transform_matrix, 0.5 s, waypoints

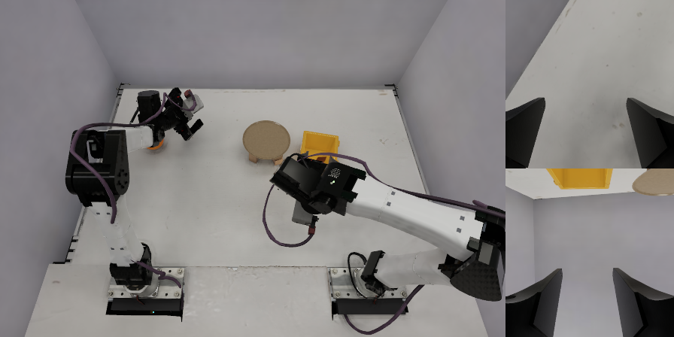R 268 -156 244, 69 -20 -70, 25 97 -3, 56. L 532 230 97, 71 -56 -43, -71 -57 -42, 92. Camera -115 15 870, 49 0 -87, 0 -100 0
right matrix: -0.680 0.255 0.688 0.268 0.157 0.967 -0.203 -0.156 -0.716 -0.030 -0.697 0.244; gripper: 0.056
left matrix: 0.005 -0.707 0.708 0.532 -0.601 -0.567 -0.563 0.230 0.799 -0.423 -0.427 0.097; gripper: 0.092

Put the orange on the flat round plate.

right matrix: -0.682 0.261 0.683 0.268 0.160 0.965 -0.209 -0.156 -0.713 -0.033 -0.700 0.244
left matrix: 0.463 -0.471 0.751 0.516 -0.398 -0.867 -0.298 0.296 0.792 -0.161 -0.589 0.114
